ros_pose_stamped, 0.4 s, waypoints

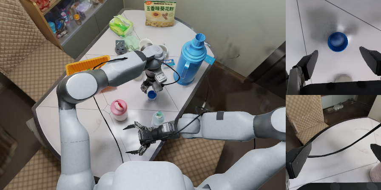R 225 94 201, -14 89 -44, 98 19 7, 100. L 521 -29 95, -5 -3 -100, -49 87 0, 75. Camera 76 17 1147, 37 0 -93, 3 -100 1
right_pose: {position: {x: 0.2249, y: 0.0940, z: 0.2006}, orientation: {x: -0.525, y: -0.665, z: -0.362, w: 0.389}}
right_gripper: {position: 0.1002}
left_pose: {position: {x: 0.5213, y: -0.0291, z: 0.0950}, orientation: {x: 0.256, y: -0.966, z: 0.008, w: 0.028}}
left_gripper: {position: 0.0748}

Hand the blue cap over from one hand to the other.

right_pose: {position: {x: 0.2249, y: 0.0941, z: 0.2003}, orientation: {x: -0.525, y: -0.665, z: -0.363, w: 0.388}}
right_gripper: {position: 0.1000}
left_pose: {position: {x: 0.5160, y: -0.0308, z: 0.0289}, orientation: {x: 0.256, y: -0.966, z: 0.009, w: 0.028}}
left_gripper: {position: 0.0746}
